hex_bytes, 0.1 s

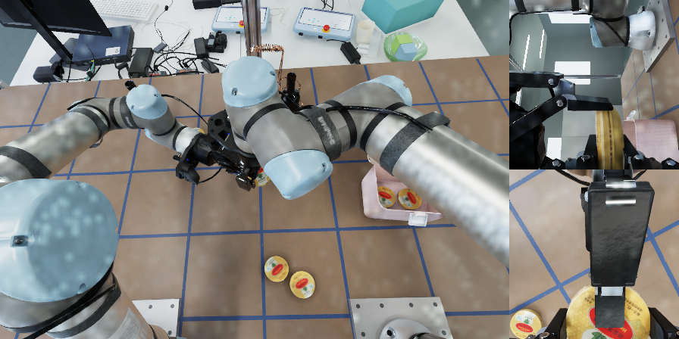R -21 551 238, 0 100 0, 46 0 89, 72. L -33 551 244, 89 0 -45, 0 100 0, 22. Camera 789, -5 91 41, 100 5 0

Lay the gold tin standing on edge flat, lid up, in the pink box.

800800800800800800A44800800800800800800F1C
